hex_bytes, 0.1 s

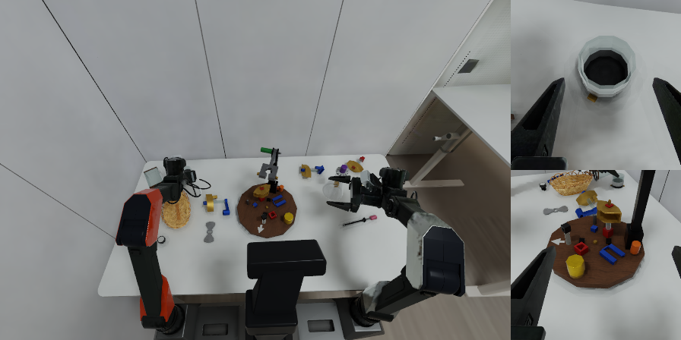R 237 618 394, -95 11 28, 28 -2 96, 91. L -332 770 589, -15 61 77, 98 0 19, 68. Camera 831, -2 79 62, 100 2 0

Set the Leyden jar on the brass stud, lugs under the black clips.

80080080080080080000E7FC7FF83D80D8057F2414
